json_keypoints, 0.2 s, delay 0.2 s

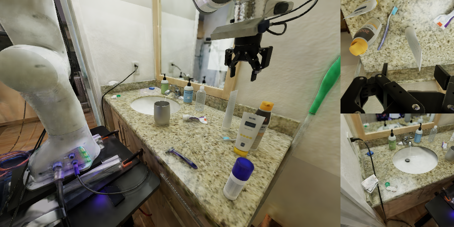R 503 -394 255, 23 -7 -97, 31 95 1, 78. Camera -17 -508 327, 66 61 -44, 68 -73 2
{"arm": {"points": [474.7, -385.3, 371.5, 487.6, -440.1, 254.9, 517.5, -347.1, 255.4]}}

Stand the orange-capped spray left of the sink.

{"arm": {"points": [438.7, -475.1, 347.6, 452.7, -530.9, 231.5, 480.4, -437.3, 230.9]}}
